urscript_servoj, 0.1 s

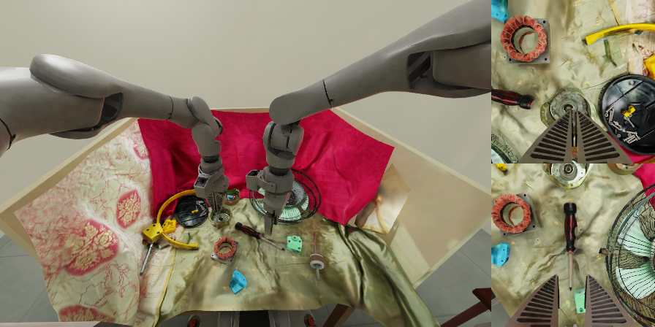R joints 42 -20 -126 -98 123 -60 -12, 285 -67 93, 0 0 -100, 86 -51 0, 44. L joints -30 23 125 -66 26 -60 -38, 388 137 68, 0 0 -100, 28 96 0, 4. Base. Camera -118 25 614, 84 0 -54, -1 -100 0
servoj([0.7370, -0.3549, -2.1993, -1.7104, 2.1492, -1.0558, -0.2093]) # right
rq_move(162) # right
servoj([-0.5293, 0.4036, 2.1746, -1.1586, 0.4496, -1.0524, -0.6589]) # left
rq_move(246) # left
set_base([0.000, 0.000, 0.0000])

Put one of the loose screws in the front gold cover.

rq_move(160) # right
servoj([-0.5059, 0.3996, 2.1746, -1.1507, 0.4759, -1.0397, -0.6410]) # left
rq_move(255) # left
set_base([0.000, 0.000, 0.0001])
